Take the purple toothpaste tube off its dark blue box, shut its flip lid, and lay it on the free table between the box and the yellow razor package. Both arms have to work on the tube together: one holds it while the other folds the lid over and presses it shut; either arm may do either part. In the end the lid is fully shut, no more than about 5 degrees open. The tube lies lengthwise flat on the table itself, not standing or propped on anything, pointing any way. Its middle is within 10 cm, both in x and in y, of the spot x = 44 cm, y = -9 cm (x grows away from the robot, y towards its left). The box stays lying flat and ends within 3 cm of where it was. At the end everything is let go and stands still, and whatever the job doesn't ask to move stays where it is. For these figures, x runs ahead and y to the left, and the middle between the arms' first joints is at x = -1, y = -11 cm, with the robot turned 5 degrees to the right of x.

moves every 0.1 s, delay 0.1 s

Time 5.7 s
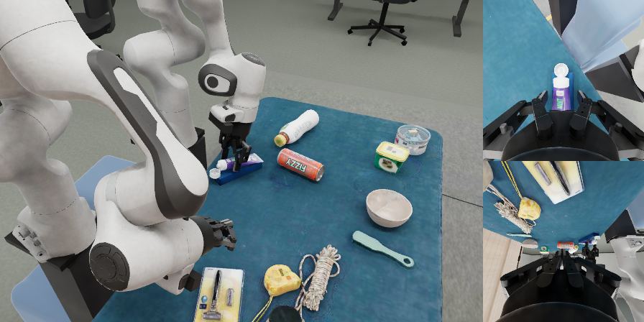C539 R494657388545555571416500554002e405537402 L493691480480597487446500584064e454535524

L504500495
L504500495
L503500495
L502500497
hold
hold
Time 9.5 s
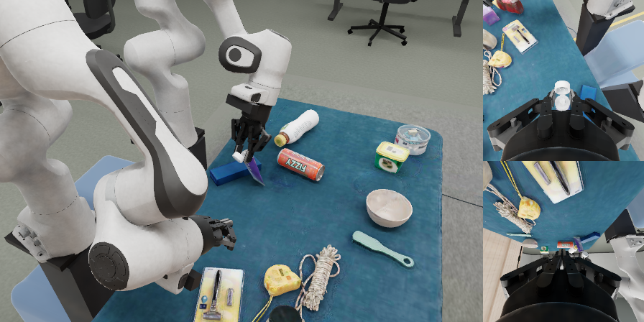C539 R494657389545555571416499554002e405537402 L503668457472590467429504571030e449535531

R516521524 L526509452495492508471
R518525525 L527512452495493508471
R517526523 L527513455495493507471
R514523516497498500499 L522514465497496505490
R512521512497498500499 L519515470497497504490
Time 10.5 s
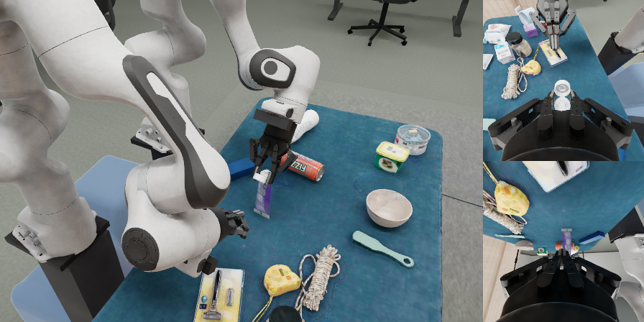C539 R500665402544555571416498554002e412539404 L516667433467580450417500555029e462537512

R511514504 L507514485499500501490
R511513503 L506514486
R512513503 L506515487499500501490
R512513503 L506515487
R511512502 L504515490
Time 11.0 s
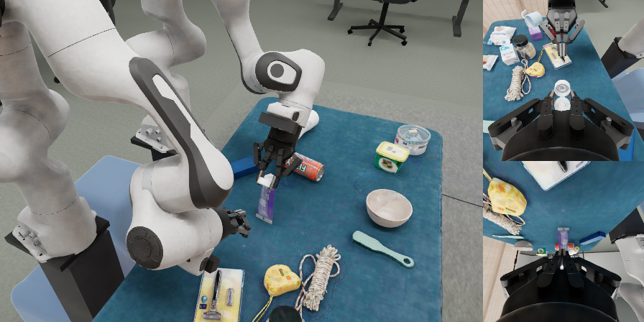C539 R501666404544555571416498554002e414539405 L518666429466578447415500553029e464539509

R510511501 L503515493
R510510499 L502515495
R510510499 L501515496
R510510499 L501515496
R508509499 L501515497
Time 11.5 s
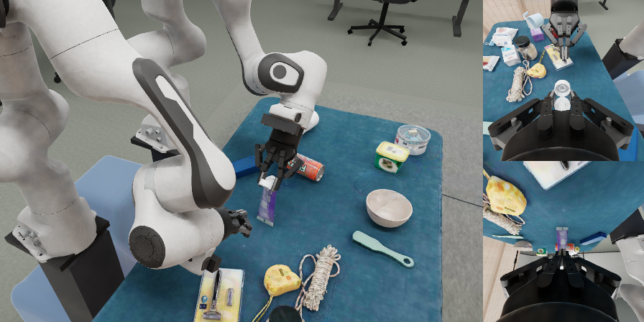C539 R502667404544555571416499554002e415540405 L518666427466577446415500553029e465539507

R505507499 L500515498
R503504499 L500514499
L500514499
L500514499
R499497500 L500514499
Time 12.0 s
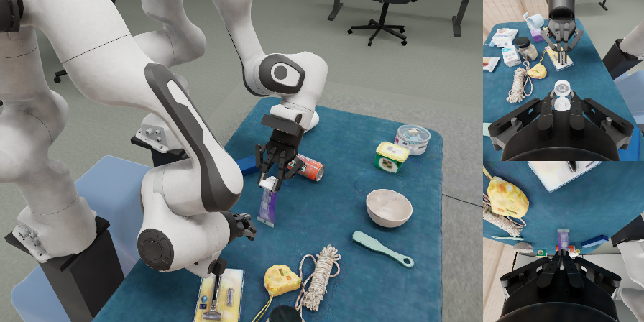C539 R504670404544556570415500553002e418541405 L519667427466577446415500553029e465539507

R499497500 L500514499
R498497500 L500514499
R498497500 L500514500
R498497500 L500514500
R498497500 L499514500
R498497500 L499514500
R498497500 L499514500
R505505511501501500540 L500514500
R512513522501501500540 L500514500
R513518528500500500540 L499514500
R516527534499499501540 L500514500
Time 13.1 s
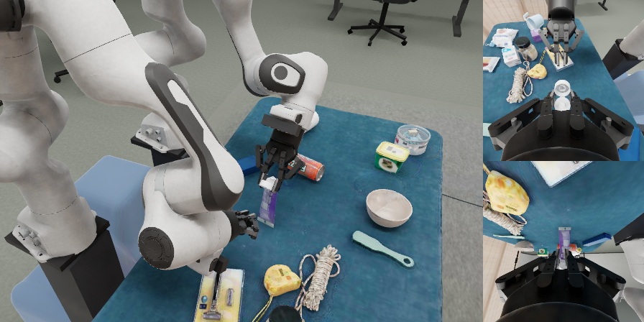C539 R506669406546554570416500555017e419541405 L519667426466577446415500553029e465539507

R518533536499498502540 L500514500
R517532531499498502538 L500514500
R521533530498498501529 L500514500
R523533527498499501521 L500514500
R523531526499499501513 L500514500
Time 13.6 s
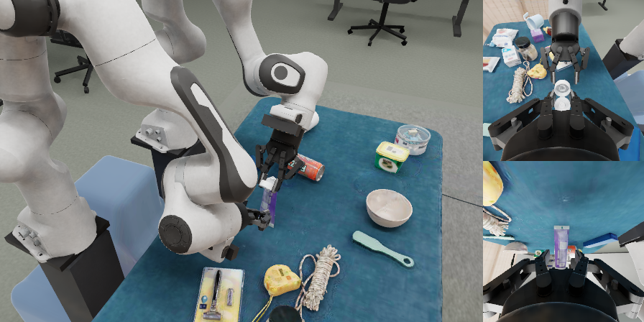C539 R512676419545555570416500554059e426544409 L519667426466577446415500553029e465539507

R517526519 L500514500
R516523516 L500514500
R515521513 L500514500
R514520512 L500514500
R513519512 L500514500
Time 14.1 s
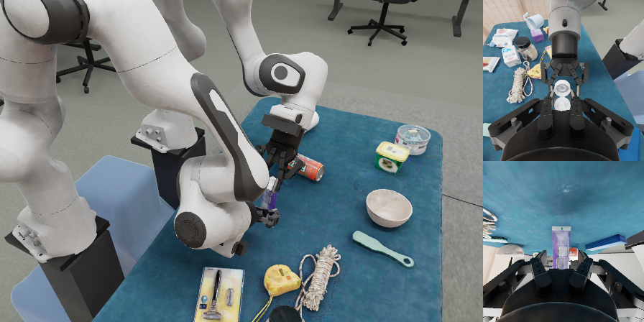C539 R516682426545555571416499554068e432548411 L519667426466577446415500553029e465539507

R511518512 L500514500
R510517511 L500514500
R510516510 L500514500
R510516510 L500514500
R510516510 L500514500
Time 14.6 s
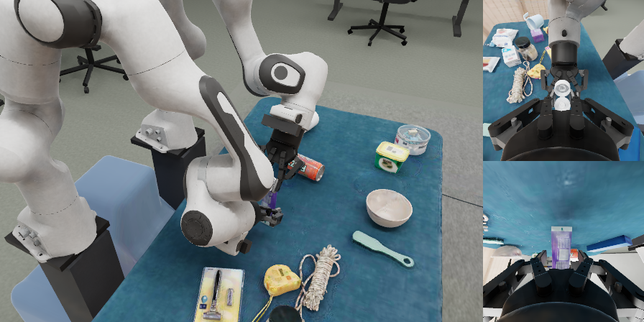C539 R519685429545555571416499554068e435550412 L519667426466577446415500553029e465539507

R508515508 L500514500
R507513506 L500514500
R506512504 L500514500
R505510503 L500514500
R505510503 L500514500
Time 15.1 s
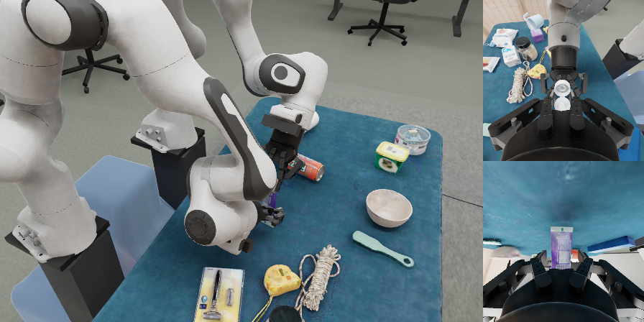C539 R520686430545555571416499554068e437551413 L519667426466577446415500553029e465539507

R504510503 L500514500
R504509503 L500514500
R503507502 L500514500
R502504501 L500514500
L500514500
L500514500
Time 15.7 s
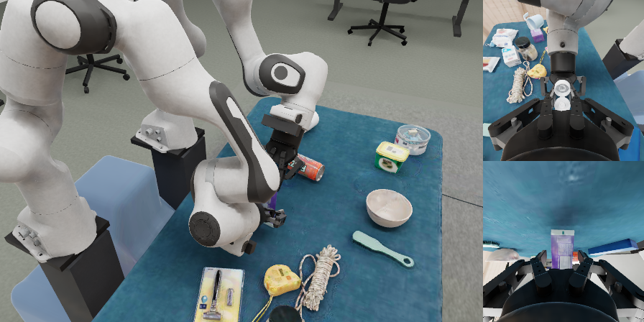C539 R521689431544556571415499553068e439552413 L519667426466577446415500553029e465539507

R500498500 L500514500
R499498500 L500514500
R499498500 L500514500
R499498500 L500514500
R499498500 L500514500
R499498500 L500514500
R499498500 L500514500
R499498500 L500514500
R499498500499500500460 L500514500
R499498500499500500460 L500514500
R499498500500500500460 L500514500
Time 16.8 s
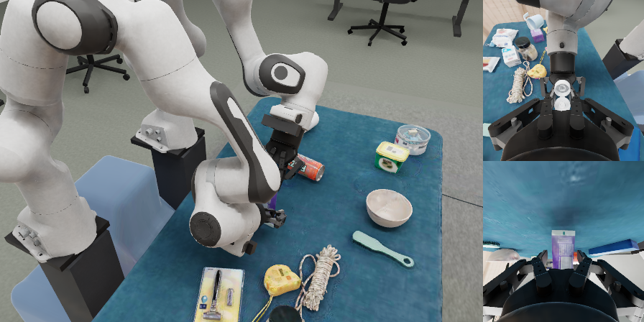C539 R521689431544556570415499553060e439553413 L519667426466577446415500553029e465539507

R499498501500500500460 L500514500
R499498500500500500460 L499515500
R499498501500500500460 L499514501
R499498501500500500460 L499514501
R499498501500500500460 L499514501
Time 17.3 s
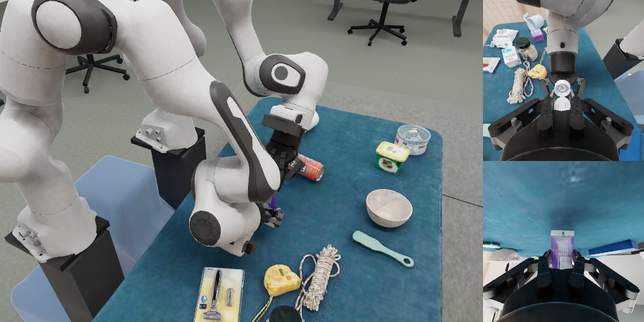C539 R521689431544556570415500553044e439552413 L519667426466577446416500554029e466539506

R499498501 L499514501
R499498501 L499514501
R499498501 L499514501
R499498501 L499514501
R499498501 L499514501
R499498501 L499514502
R499498501 L499514502
R499498501 L499514502
R499498502 L499514502
R499498502 L499514502
R499498502 L499514502
R499498502 L499514502
R499498502 L499514502
R499498502 L499514502
R499498502 L500514502
R500498502 L500514502
R500498502 L500514502
R500498502 L500508501503499499535
R500498502 L500502500503499499535
R500492502506500497490 L499501499497499503535
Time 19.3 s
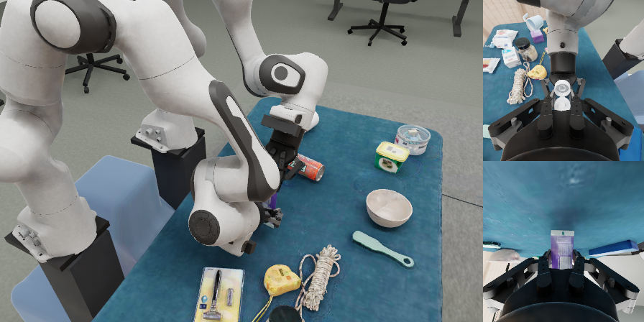C539 R521688431544556570416500554044e438552413 L518667426466577446416500554033e466540506

R500489498509500495490 L499498498491499506527
R501489491512501493490 L499496497485499509518
R501491485513502491490 L500495499482500511510
R502498482509502493490 L503496502487500508500
R502501482508503494490 L504497502488500507500
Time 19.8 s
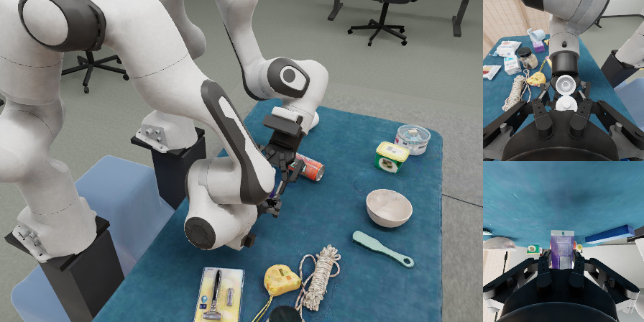C539 R520680435546543578414498552044e436550411 L516666424459565436415499553064e469541505

R503502485507502494490 L503495499488500506500
R504502487507502494490 L501494498488500506500
R504507487505502496490 L502496500492500505500
R505509486504502496490 L502497501492500505500
R505509486505502496490 L502496500492500505500
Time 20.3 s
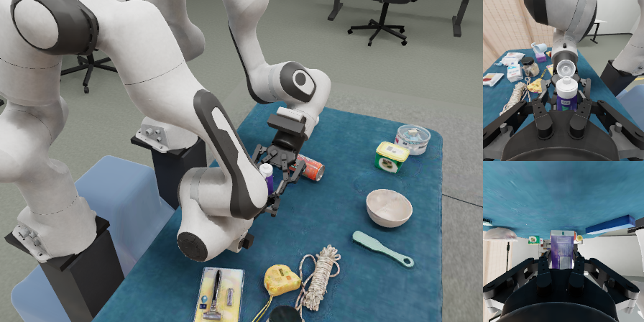C539 R519675434549532581415499552044e436550408 L516666424454553428415499553064e473543502

R505509486506502495490 L502496500490499505500
R505508486507502495490 L502497501490499505500
R505511486505502496490 L502499502493500504500
R505514487503502498490 L502501502497500502500
R506515488 L503502502
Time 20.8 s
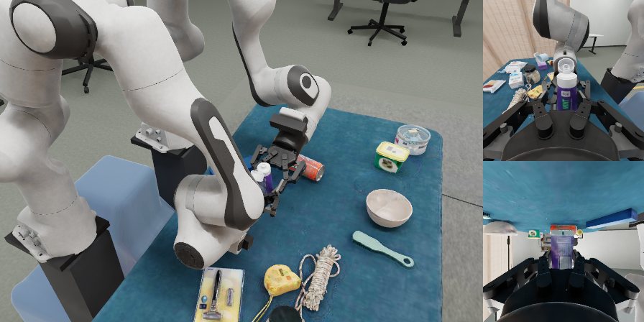C539 R519672433551523583415499552044e437551406 L516664423452541423415500553064e477545501

R506515488 L502501502
R506515488 L502501503
R506515488 L502501503
R506515489 L502501503
R506515491 L502500502
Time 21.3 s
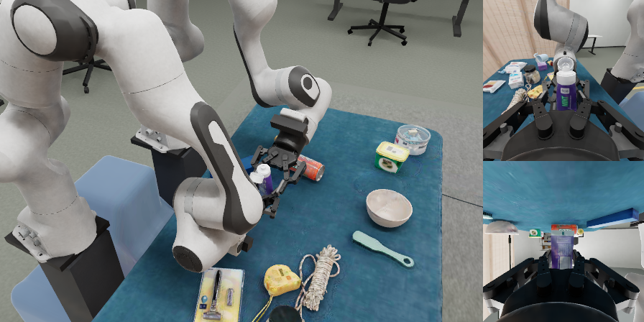C539 R519672432552522583415499553044e438552405 L516665423451541423415500553064e477545501

R505513495 L501499501
R503508499 L500498501
R502504502 L499498500
R501500502 L499498500
R500497502 L499498500
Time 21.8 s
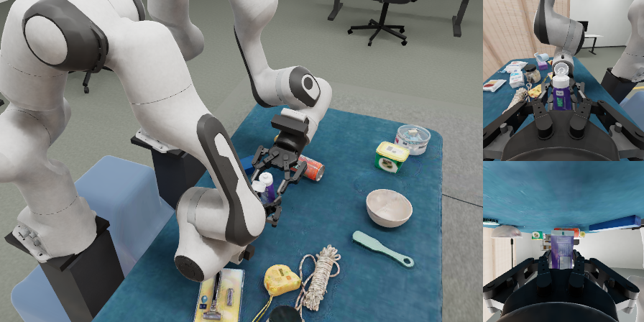C539 R521676430552522582416499554044e441555404 L517665424452541423415500553064e478546501

R499497502 L499498500
R498497501 L499498501
R498498501 L499499501
R498498501 L499499501
R498498501 L499499501
R498498501 L499499501
R498498501 L499499501
R498498500 L499499501
R498498500 L499499501
R498499500
R498500500
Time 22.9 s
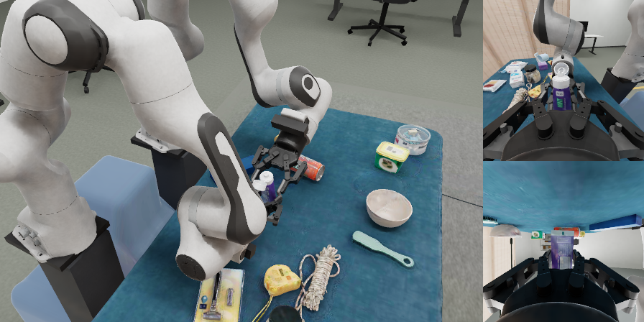C539 R521676430552522582416500554044e441555404 L517665424452541423415500553064e478546501

hold
hold
hold
hold
hold
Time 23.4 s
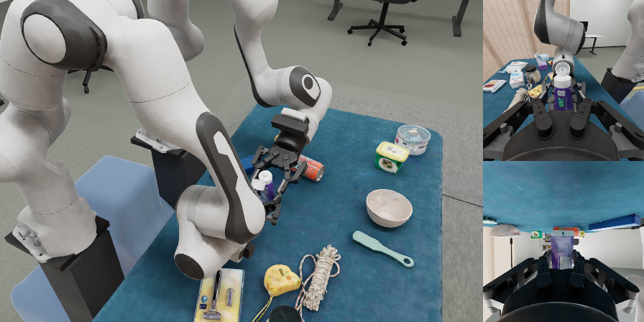C539 R520676431552522582416499554044e440555404 L517665424452541423415500553064e478546501

hold
hold
hold
L499500500500500500460
L499500500500500500460
L499500500500500500460
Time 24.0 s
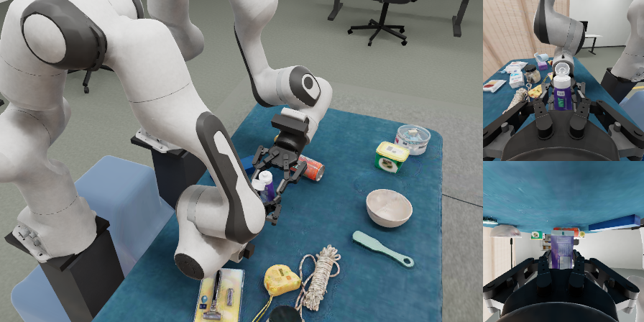C539 R520676431552522582416499554044e440555404 L517665424452541423415500553056e478545501

L499500500500500500460
L499500500500500500460
L499500500500500500463
L499500500500500500464
L499500500500500500464
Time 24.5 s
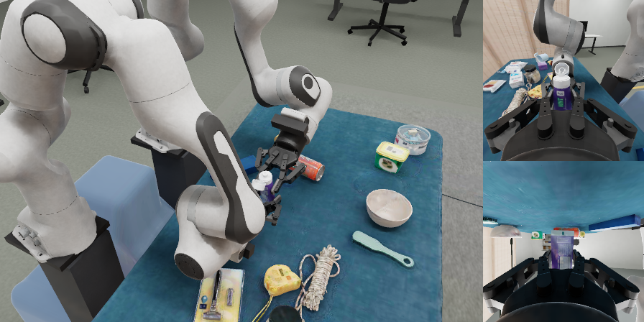C539 R520676430552522582416499554044e440555404 L517665424451541423415500553036e478545501

hold
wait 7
R500499499500500500522
R500499499500500500522
R500500499500500500522
R500500499499499500516
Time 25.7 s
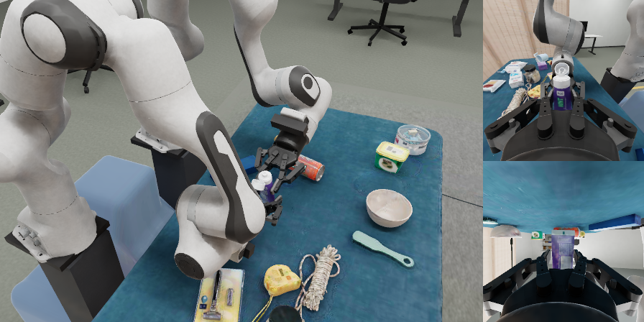C539 R520676430552522582416499554055e440554404 L516665424451541423415500553036e477545501

R499501500499499500508 L502499498
R499502501 L503499498
R499502501 L503499498
R499502501 L503500498
R499502500 L503500498
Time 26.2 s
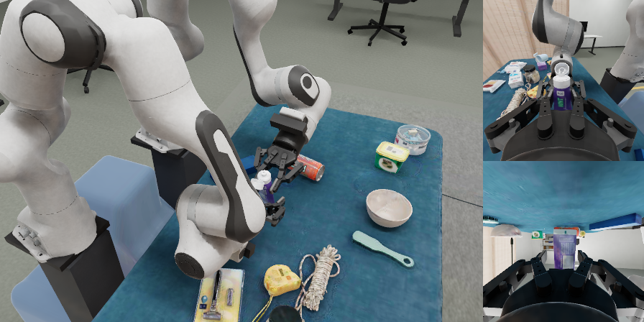C539 R521675430552522582416499554066e440554404 L516664424451541423415500553036e477545501

R499502500 L502501498
L502501498
L502501499
R495499492 L502501499
R490497484 L502502499
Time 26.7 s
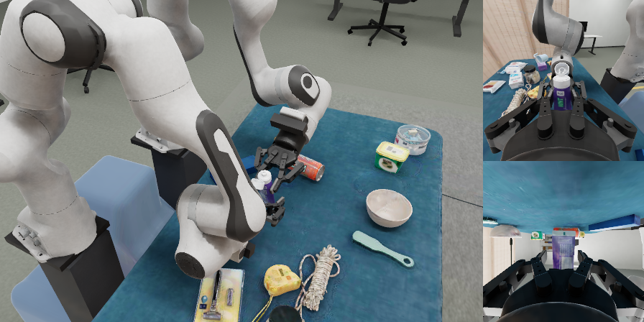C539 R520676430552523582415499553066e440554404 L516664424451541423415500553036e477545501

R491496484 L501502500
R489493482 L501502500
R489490484 L501502500
R488489486503501499500 L501502500
R488488489504501499500 L501502500
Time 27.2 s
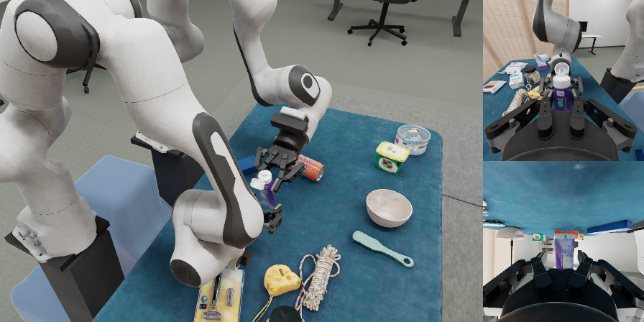C539 R518676424551526582415500553066e439554403 L516664424451541423415500553036e477545501

R487489491504501499500 L501502500
R487489493504501499500 L501502500
R488489494504501499500 L501502500
R488489494504501499500
R489489494504501498500
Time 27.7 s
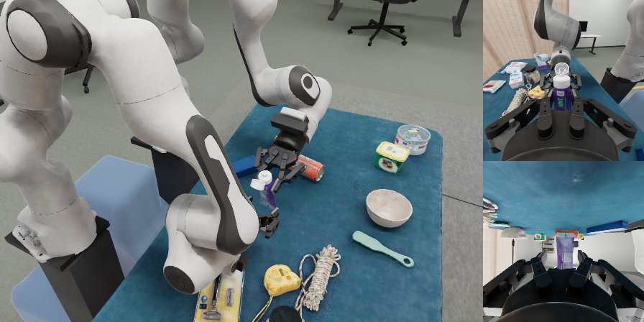C539 R516675420551526582415500553066e438553401 L517664424452541423415500553036e477545501

R490490496504501499500
R492490498503501499500
R493491500503500499500
R494491502503500499500
R494492502503501499500
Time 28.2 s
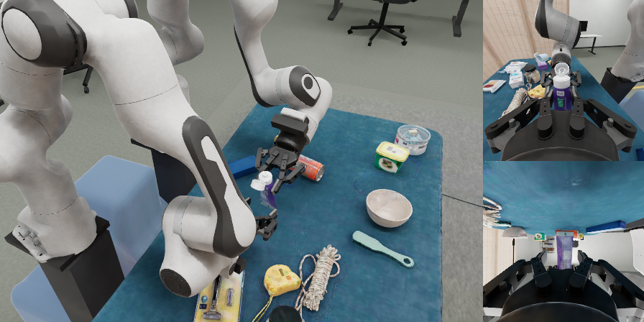C539 R515675419551526582415500553067e437553401 L517665424451541423415500553036e477545501

R494492501504501499500
R494493501503501499500
R496495500
R498497500
hold
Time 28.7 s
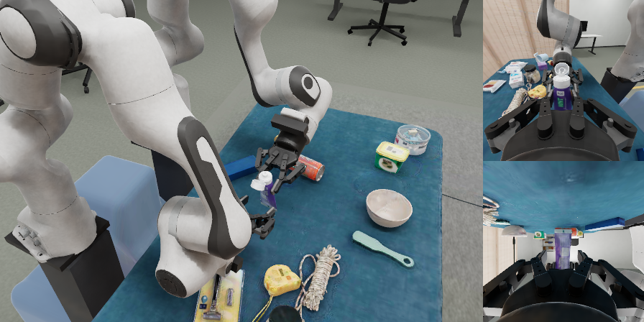C539 R513673419552523582416499554066e436552400 L517665424451541423415500553036e477545501

hold
R501501502
R501502501
R501502500
R501502499
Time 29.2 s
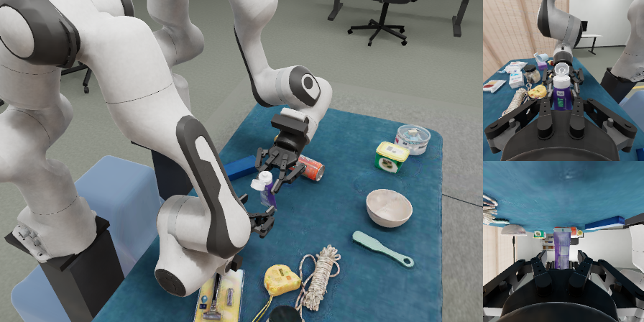C539 R513672419552523582415499553066e435552400 L517665424451541423415500553036e477545501

R501502499
R501502499
R501502500
R501502500
R497500493495500502460 L500502501507500496490
R492499485491500505460 L501504502514500492490
R488497479487500508460 L500504503519500488490
R485492475486500509460 L498500502521500486490
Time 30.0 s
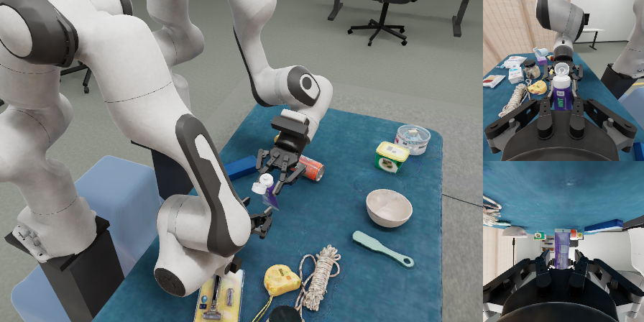C539 R512674417551527582415500553050e434551400 L518667425454550427415499553036e476545501

R484489476486501510460 L496497503521500485490
R484489480487501510464 L494498505519500487490
R486491486489501508473 L492498507515500490490
R488494490491501507482 L492500509513500491490
R489497492492501507491 L493501510511500493490
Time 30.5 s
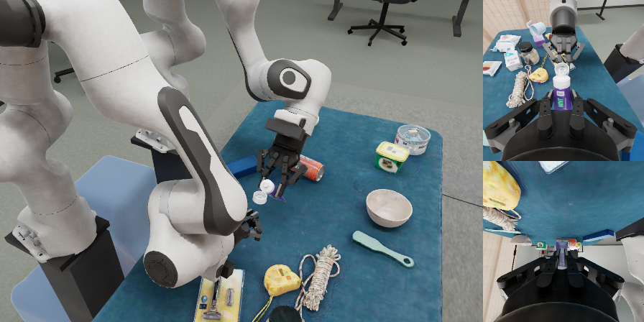C539 R508671408548544576415501553006e425545402 L519668424464573442415500553036e468541504

R490498493493501507500 L493502509510500494490
R491498493494501506500 L493501508509500494490
R491498493494501506500 L493501507509500494490
R493498495496501505499 L493500507507500496490
R495497497497502504499 L493501507511500493490
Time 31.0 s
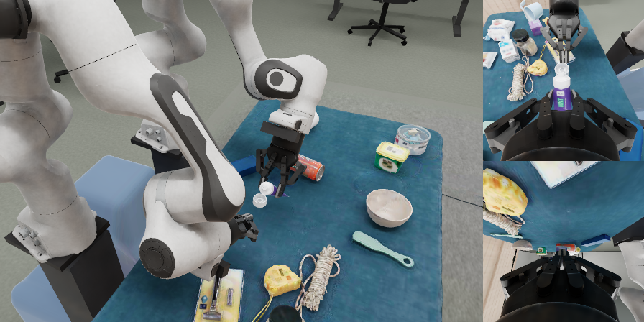C539 R505671405545552572415501552002e421543403 L520669425470582452415500553036e466540504

R496497499498502503499 L494503509516500490490
R497498500499501503499 L493501507513500491490
R497498501499501503499 L491499504507500494490
R497499501499501503499 L492498505503500497490
R498498501 L493500508
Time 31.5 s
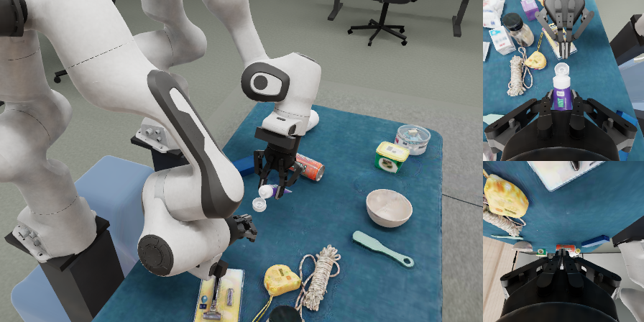C539 R505671405545554571415500553002e420542403 L520670425477590463415500553036e464539505

R498498501 L494500509
L494499508
L494499507
L496498504
L497498502
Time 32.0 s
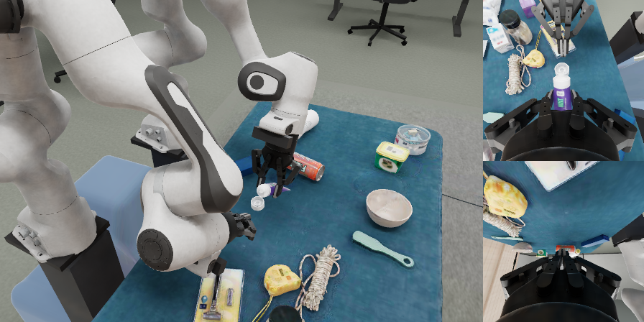C539 R504670405544555570416499554002e418541404 L519670427478591465415501553036e463539506

hold
hold
L502501500
L502501500
L502501499
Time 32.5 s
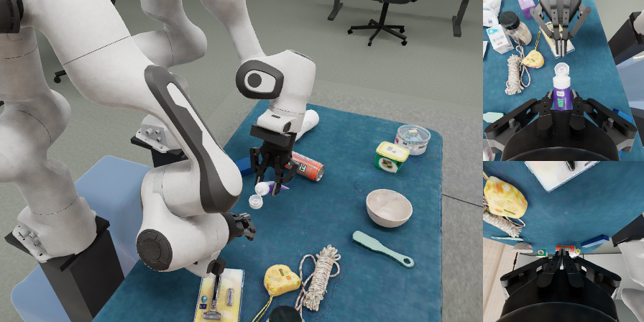C539 R504671405544555570416499554002e419541404 L518670427479591465415501553036e462538507

L501501499
L501501499
L501501499
L501501499
L501501499
R504505507501500499499 L501501499
R508510515502500498499 L501501499
R513515523 L501501499
R517519528 L501501499
R513511519 L501501499
R509501508 L501501499
